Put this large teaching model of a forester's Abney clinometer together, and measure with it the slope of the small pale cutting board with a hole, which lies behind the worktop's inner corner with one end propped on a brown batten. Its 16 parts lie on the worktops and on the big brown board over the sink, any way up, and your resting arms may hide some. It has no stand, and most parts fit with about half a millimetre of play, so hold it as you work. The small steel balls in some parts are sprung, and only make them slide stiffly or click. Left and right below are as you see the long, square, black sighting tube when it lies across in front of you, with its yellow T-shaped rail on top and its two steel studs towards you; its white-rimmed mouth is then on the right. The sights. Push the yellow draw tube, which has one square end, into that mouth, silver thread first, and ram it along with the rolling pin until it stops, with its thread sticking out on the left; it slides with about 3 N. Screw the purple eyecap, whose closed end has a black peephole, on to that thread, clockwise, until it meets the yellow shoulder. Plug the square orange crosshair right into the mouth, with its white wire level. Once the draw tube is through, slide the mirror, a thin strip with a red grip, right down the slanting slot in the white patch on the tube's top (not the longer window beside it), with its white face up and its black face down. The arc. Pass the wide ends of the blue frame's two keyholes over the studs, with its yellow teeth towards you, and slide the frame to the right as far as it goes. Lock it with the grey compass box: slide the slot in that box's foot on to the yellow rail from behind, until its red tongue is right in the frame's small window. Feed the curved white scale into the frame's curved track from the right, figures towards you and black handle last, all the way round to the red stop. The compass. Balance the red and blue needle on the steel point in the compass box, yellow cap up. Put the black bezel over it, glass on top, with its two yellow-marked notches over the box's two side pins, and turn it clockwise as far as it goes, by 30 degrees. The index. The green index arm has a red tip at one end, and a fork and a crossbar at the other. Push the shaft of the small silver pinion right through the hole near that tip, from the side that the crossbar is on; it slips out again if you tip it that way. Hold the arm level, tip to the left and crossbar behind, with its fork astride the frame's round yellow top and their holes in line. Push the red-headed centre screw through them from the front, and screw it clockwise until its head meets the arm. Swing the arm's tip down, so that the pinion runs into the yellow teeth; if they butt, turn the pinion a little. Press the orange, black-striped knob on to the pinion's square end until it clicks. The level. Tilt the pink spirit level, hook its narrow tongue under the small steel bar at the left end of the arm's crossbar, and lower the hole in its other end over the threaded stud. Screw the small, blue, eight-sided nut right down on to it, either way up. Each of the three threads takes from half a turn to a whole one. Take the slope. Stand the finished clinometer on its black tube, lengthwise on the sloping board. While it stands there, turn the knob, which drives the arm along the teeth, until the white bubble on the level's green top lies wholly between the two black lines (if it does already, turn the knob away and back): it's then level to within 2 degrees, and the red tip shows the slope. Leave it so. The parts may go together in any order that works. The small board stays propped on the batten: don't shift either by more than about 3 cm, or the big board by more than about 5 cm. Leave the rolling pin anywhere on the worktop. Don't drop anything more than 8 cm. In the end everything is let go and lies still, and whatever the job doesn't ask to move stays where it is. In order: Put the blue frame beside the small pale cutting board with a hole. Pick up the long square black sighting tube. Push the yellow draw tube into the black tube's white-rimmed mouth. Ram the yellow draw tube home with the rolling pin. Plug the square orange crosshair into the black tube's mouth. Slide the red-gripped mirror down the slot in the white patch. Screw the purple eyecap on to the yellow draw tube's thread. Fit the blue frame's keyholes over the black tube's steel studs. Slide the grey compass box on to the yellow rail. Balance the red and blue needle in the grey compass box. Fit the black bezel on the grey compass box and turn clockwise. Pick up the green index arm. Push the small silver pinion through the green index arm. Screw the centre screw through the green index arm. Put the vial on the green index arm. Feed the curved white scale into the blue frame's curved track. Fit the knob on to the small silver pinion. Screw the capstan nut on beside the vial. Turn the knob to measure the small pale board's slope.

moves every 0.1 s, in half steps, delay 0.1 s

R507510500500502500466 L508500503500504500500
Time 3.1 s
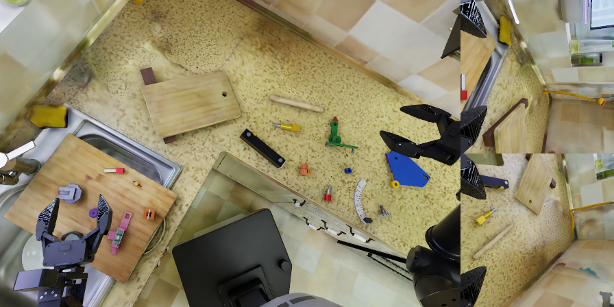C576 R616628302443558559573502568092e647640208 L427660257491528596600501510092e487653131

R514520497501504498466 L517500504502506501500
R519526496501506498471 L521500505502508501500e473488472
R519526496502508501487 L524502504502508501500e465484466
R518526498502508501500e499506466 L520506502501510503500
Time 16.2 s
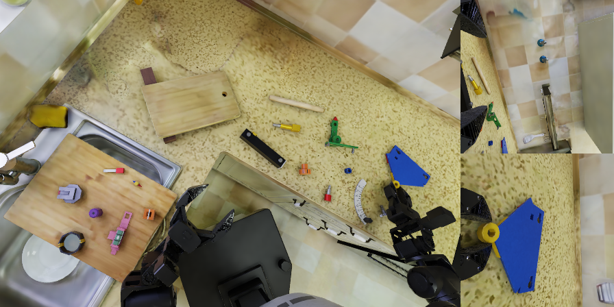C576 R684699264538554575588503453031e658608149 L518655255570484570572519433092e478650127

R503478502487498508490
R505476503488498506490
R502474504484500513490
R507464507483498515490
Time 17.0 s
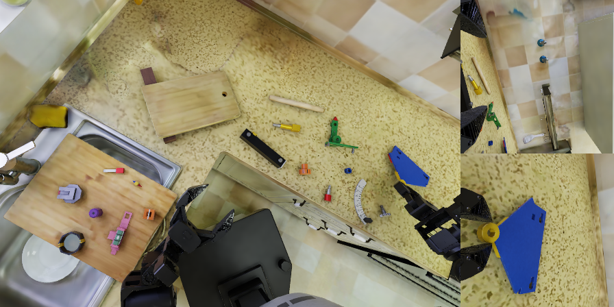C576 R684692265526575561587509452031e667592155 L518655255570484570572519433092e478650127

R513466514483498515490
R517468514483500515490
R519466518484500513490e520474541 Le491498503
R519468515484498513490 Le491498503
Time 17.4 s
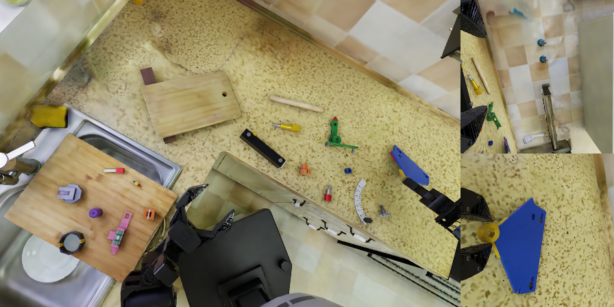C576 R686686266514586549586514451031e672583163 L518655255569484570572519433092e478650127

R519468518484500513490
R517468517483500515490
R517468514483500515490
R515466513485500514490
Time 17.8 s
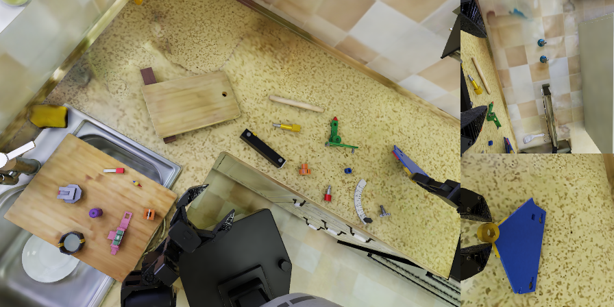C576 R687681268505592539584517449031e675579172 L518655255570484570572519433092e477650127

R512466511485500514490
R509476508489500509490
R509476508490500508490
R503474502486500513490
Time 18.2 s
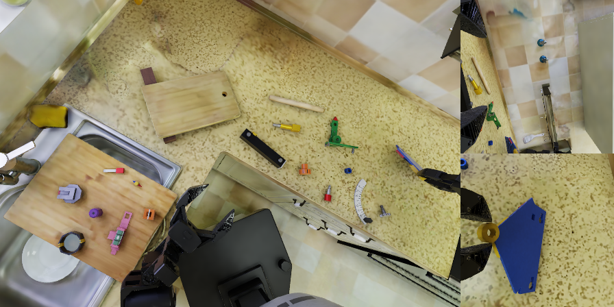C576 R688676269496595530583520448031e677575182 L518655255570484570572519433092e477650127

R505468506485500514490
R507474507489500509490
R507474507488502511490
R505472503484500513490
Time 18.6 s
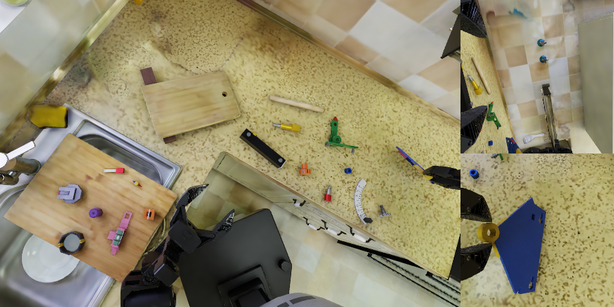C576 R689671269487597520581522446031e678573191 L518655255570484570572519433092e477650127

R507468507484500513490
R504478508490502510490
R503478509490502510490 L500500500502502501500
R499474504487500515490 L500500500
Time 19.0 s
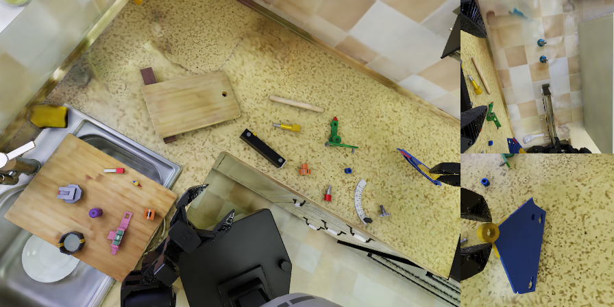C576 R689665269477597509579523443031e676573206 L518655255570484570571520433092e477650127

R498472513489500516490 L502502501
R494474513495498514490 L503500502500500500469
R486478500499494512490e484464533 L502500504500500500469
R479480495500492510490 L504500505500500500473
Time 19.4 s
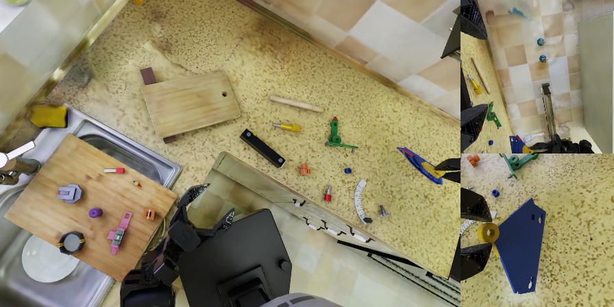C576 R687660271467594506577531444031e674572217 L518655255570484570571520433073e477650127

R479480495502494508490 L504500505500502500488
R478482497504494508490 L504500505
R475484497507494507490 L504500505
R472486498510494507490e499456477 L504500505
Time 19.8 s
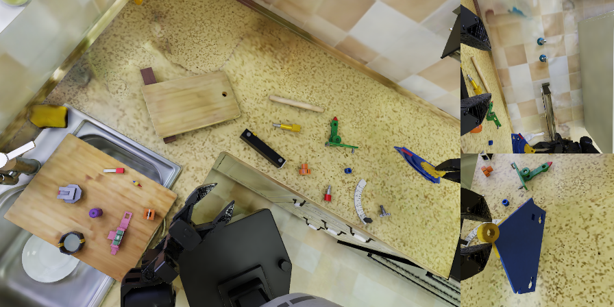C576 R683657271462592506578535448031e673568217 L518655256571484569571520432062e477650128

R471486497510494507490e496452478 L504500505
R474490485504492505490 L504502505
R475490490505494506490 L504502505
R472488498507496507490 L504500505
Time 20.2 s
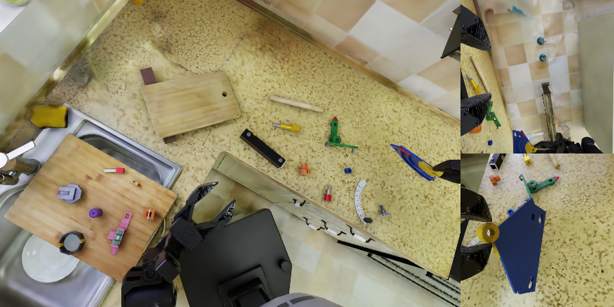C576 R678655270458590511578542454031e673561212 L519655257571484569571520432062e477651129

R471488497507496507490 L504500505
R468490497509494508490e496472485 L504500505
R470490498509494508490e493470485 L504500505
R474494489505494506490 L504502505
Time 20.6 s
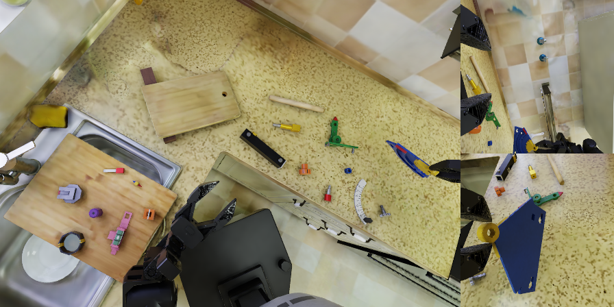C576 R672652271452587515577549459031e673557208 L519655257571484569571520432062e477651129

R471494492505496506490 L504502505
R473490496505496506490 L504500505
R472492498507496507490 L504500505
R471494497507496507490 L504500505
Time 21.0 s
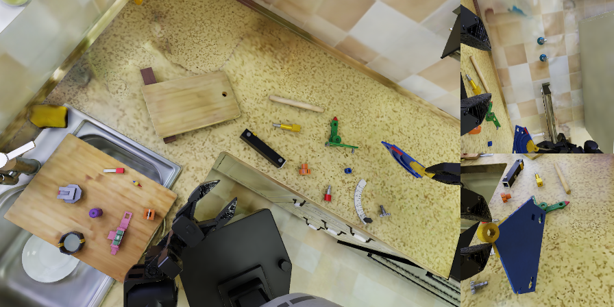C576 R667651269448584516576554464031e673555205 L520655258571484569571520432062e477651130

R469496496507496507490 L504500505
R468494497507496507490 L504500505e492500509
R468494497506494509490 L504500505e490500508
R468494497508494510490 L503502502502502501500
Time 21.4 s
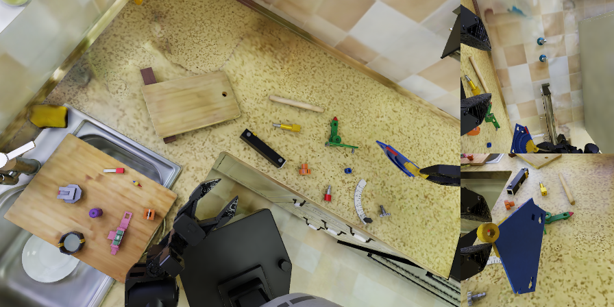C576 R661651268444581518575559469031e673554202 L521655259570484569571520432062e477651131

R470496498509496508490 L502502504
R467496494507496507490 L502500504
R467496494507496507490 L503498502
R468496497506496509490 L503498502
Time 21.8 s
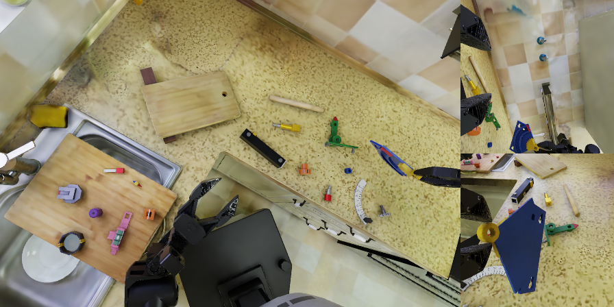C576 R655650268439577520572564475031e673554199 L521655259571484569571520432062e476651132

R469498496506496509490 L505498503
R468498497507496507490 L505498503
R467496494507496507490 L505498503
R469496496507496507490 L504498505
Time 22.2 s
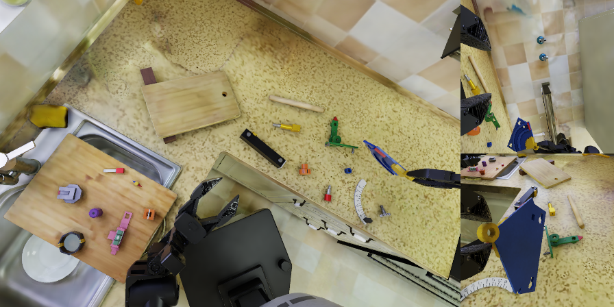C576 R649650267434572522570569480031e674555196 L521655260571484569570520432062e477651132

R478498497505498506490 L502500504
R478498497505498506490 L502500504
R473498496505496506490 L502500504
R468498497506496509490 L503498502
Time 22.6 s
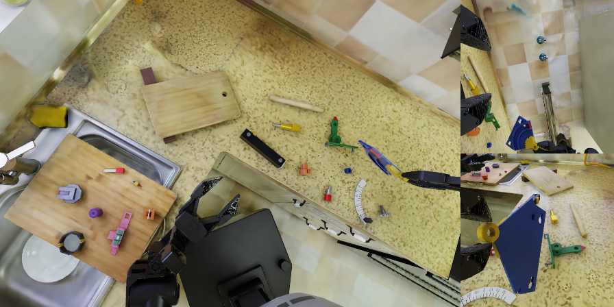C576 R644650266431569523567572484031e674555194 L522655260571484569570520432062e477652132

R468498497506496509490 L503500502
R469500496507496507490 L505500503
R469498496507496507490 L504500505
R467498494506498509490 L502498504e491500506
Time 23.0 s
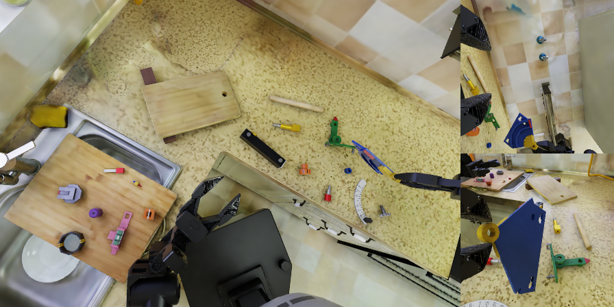C576 R638650265427564524564576489031e674556192 L522655260571484568570520432062e477652132

R475498497505498506490 L502500504e491498506
R476498496505498506490
R472498498507496507490 L503500502
R467500494506496509490
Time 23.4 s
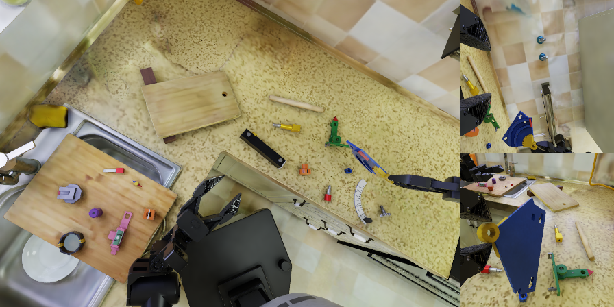C576 R633650264424560525561579494031e675557190 L523655261571484569570520432062e476652133

R466500496506496509490 L501500503
R466500496506496509490 L502500504
R466500496507498507490e505518489 L502500504
R466500496507498507490e504518488
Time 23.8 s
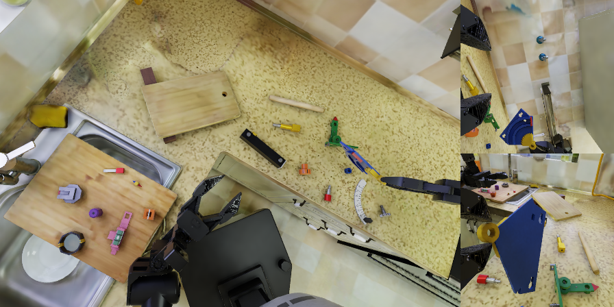C576 R627651264421555525557582499031e675559189 L523655261571484568570521432062e476652133

R474498499505498506490 L503500502
R474498499505496506490
R471500500505496506490
R466502496506496509490 L502500501
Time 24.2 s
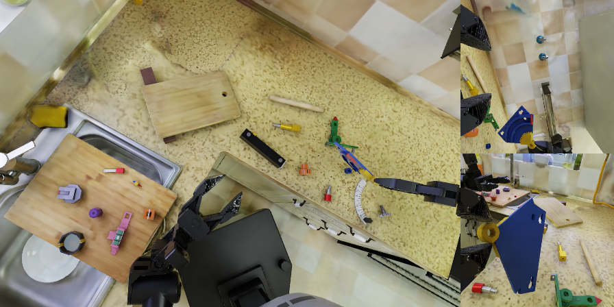C576 R622651263418551526554584503031e676561187 L523655261571484568570521432062e476652134

R466502496506498509490 L503500502
R466502496506498509490 L503498502
R466502496507496507490
R466502496507496507490 L502498501
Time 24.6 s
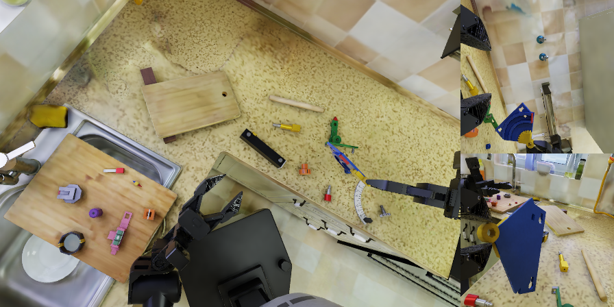C576 R615652262415545527549587509031e676563187 L524655262571484569570520432062e476652134

R472500498504498508490
R472500498503498507490 L503498502
R470502498505498506490 L503498502
R468502497507496507490e504522498
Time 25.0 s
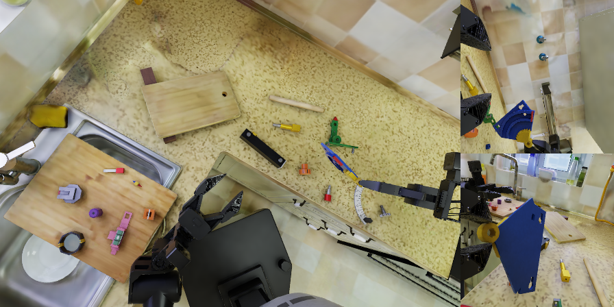C576 R610653262413541527545588512031e677566188 L524655262571484568570521432062e477652134

R467502494507496507490e504524498
R467500499507498507490 L502498501
R465500498506498509490 L503498502
R466502496504496508490
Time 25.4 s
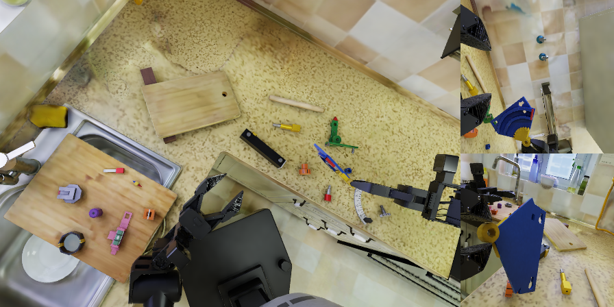C576 R604653262411536528541589517031e677569188 L524654262571484569570521432062e477652134

R473502496505496506490
R472500498505498506490
R471500497505498506490 L502500501e491498503
R466500496504498508490 Le491498503
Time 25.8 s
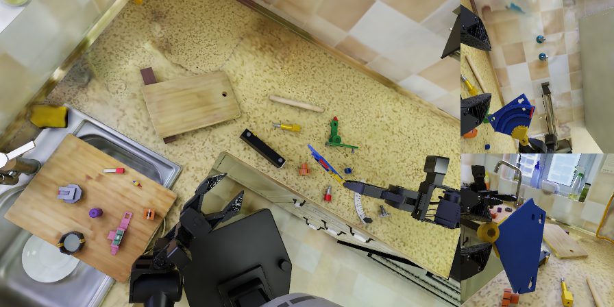C576 R599654261409532527538590521031e678571189 L525654263571484569570520432062e477652134

R468502497504498508490 L503500499
R466502496507496507490
R466500496507496507490
R467500494504498508490 L502498501
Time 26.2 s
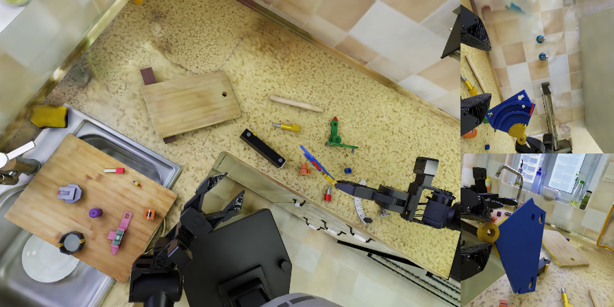C576 R593655261407526527533591526031e678574192 L525654263571484569570521432062e476652135

R473500496504498505490
R472500495505498506490e501520506
R471500497507498507490e500522507 L501500503
R466500496504498508490
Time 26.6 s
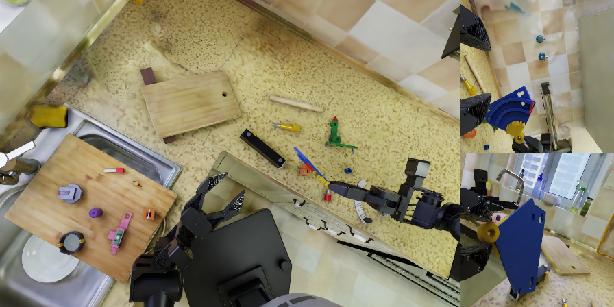C576 R588655260406522527530591529031e678576193 L525654263571484568570521432062e476652135

R466498496504498508490
R467498494505496506490 L502500501
R467500494505496506490
R466500496507498507490
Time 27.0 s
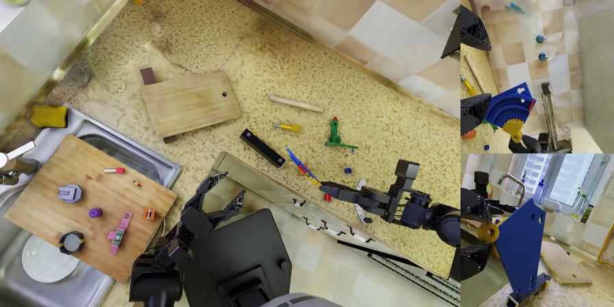C576 R582656260405518527526591533031e678579197 L525654263571484569570520432062e476652135

R473500493505498506490 L502498501
R474500492503496507490
R471498497504498508490 L502498501
R466498496505498506490 L502500501
